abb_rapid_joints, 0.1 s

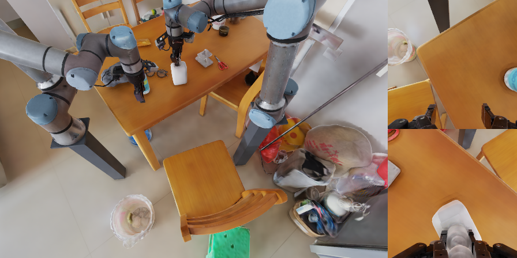R joints 134 -79 105 -116 -90 -24, 287 -58 145, 0 0 -100, -93 36 0, 31. L joints -10 -99 124 -114 -90 -8, 67 122 156, 0 0 -100, 100 -2 0, 66. Camera -532 -44 855, 49 -6 -87, -12 -99 0
T_ROB_R: MoveAbsJ [134.4,-79.3,105.3,-115.8,-90.0,-23.9], vmax, fine, tool0;
T_ROB_R: g_MoveTo 30.7;
T_ROB_L: MoveAbsJ [-9.7,-99.3,123.9,-113.8,-89.8,-7.8], vmax, fine, tool0;
T_ROB_L: g_MoveTo 66.0;

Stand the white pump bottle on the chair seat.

T_ROB_R: MoveAbsJ [134.4,-80.4,104.0,-113.3,-90.0,-23.9], vmax, fine, tool0;
T_ROB_R: g_MoveTo 0.1;
T_ROB_L: g_MoveTo 65.7;
